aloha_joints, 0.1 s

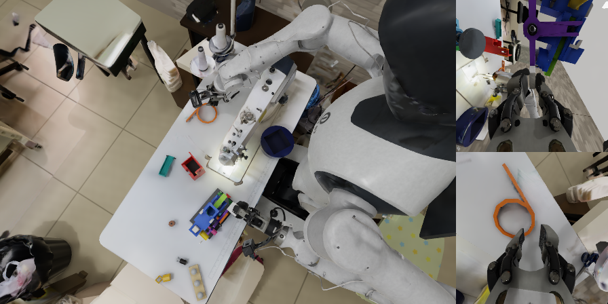R joints -4 -72 -23 -63 -11 5 38, 567 -64 67, 41 21 -88, 75 -63 20, 31. L joints -17 84 82 -136 -28 -31 -9, 206 301 250, 100 4 -8, 7 24 97, 11. Camera 237 308 1017, 12 -21 -97, -87 -50 0
[-0.293, 1.467, 1.437, -2.366, -0.486, -0.540, -0.162, 0.09, -0.070, -1.263, -0.400, -1.097, -0.188, 0.083, 0.660, 0.26]

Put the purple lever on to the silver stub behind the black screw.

[-0.307, 1.460, 1.436, -2.360, -0.497, -0.538, -0.168, 0.00, -0.070, -1.263, -0.400, -1.097, -0.188, 0.083, 0.660, 0.27]
